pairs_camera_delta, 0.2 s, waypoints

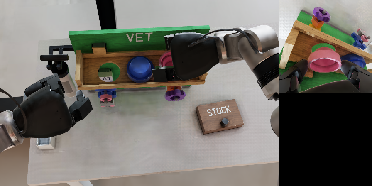R 71 -66 636, -27 -4 96, -84 50 -21, 59, tips -15 47 130, -17 116 128, -47 42 59. L -154 6 588, -1 -44 90, 100 -1 1, 60, tips 12 48 126, 12 118 134, 45 42 55. Camera 776, 0 -44 -90

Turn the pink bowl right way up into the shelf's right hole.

R: position x=+3 y=-4 z=+6 rotation rx=+0.8 ry=-0.7 rz=+2.1 grip=-20 index index_x=+0 index_y=+0 index_z=+0 middle middle_x=+0 middle_y=+0 middle_z=+0 | L: position x=+0 y=+0 z=+0 grip=+7 thumb thumb_x=+0 thumb_y=+1 thumb_z=+0 index index_x=+0 index_y=+0 index_z=+0
